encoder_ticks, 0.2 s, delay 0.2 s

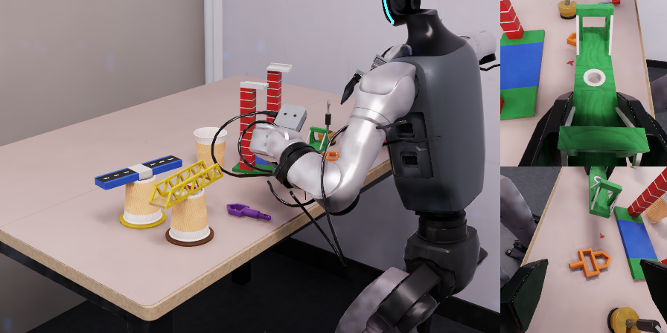R joints -11 -85 23 3 43 -42 63, 202 -168 109, 9 85 -52, 92 12 37, 81. L joints -11 49 -4 -27 -21 27 -64, 210 55 64, 13 -89 -44, -99 -14 -1, 36. Camera -489 1169 564, 55 -75 -37, -80 -60 1
1922,1084,2307,2086,2532,1571,2764,81,1924,2601,1997,1741,1807,2360,1321,36

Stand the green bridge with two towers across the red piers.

1922,1084,2307,2086,2532,1571,2764,81,1637,2659,2094,1631,1579,2750,1346,24
